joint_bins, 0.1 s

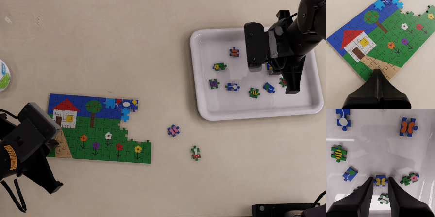R joints 2 118 -61 0 41 -93, 335 -296 15, 0 0 -100, 100 6 0, 23. L joints -50 84 -7 1 -14 -1, 149 136 15, 33 -41 -85, -74 -67 3, 0. Camera -6 4 836, 28 -9 -96, 2 -100 9

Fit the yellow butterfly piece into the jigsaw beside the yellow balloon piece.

128 125 127 128 132 128 43 129 128 128 131 128 125 0
